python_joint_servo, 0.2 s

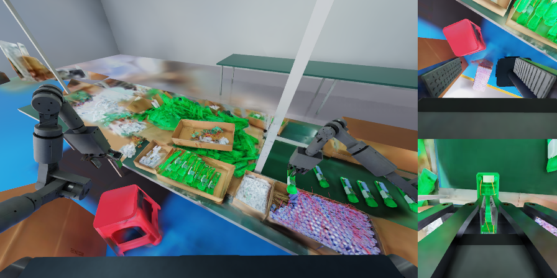R joints -75 55 87 -108 48 102 56, 503 -443 134, 16 -7 -98, -40 -91 -1, 8. L joints 37 80 -91 -110 -54 149 -54, 431 418 295, 2 -2 -100, -3 -100 2, 81. Torso joints 154. Base. Camera 56 0 774, 75 0 -66, 0 -100 -1
right.servo_j([-1.305, 0.967, 1.517, -1.877, 0.841, 1.778, 0.978])
right.gripper.move(0.008)
left.servo_j([0.653, 1.403, -1.586, -1.926, -0.937, 2.594, -0.948])
left.gripper.move(0.081)
torso.move(0.154)
base.move(0.000, 0.000, 0.000)

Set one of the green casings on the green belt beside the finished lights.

right.servo_j([-1.322, 0.912, 1.563, -1.727, 0.884, 1.697, 0.845])
right.gripper.move(0.020)
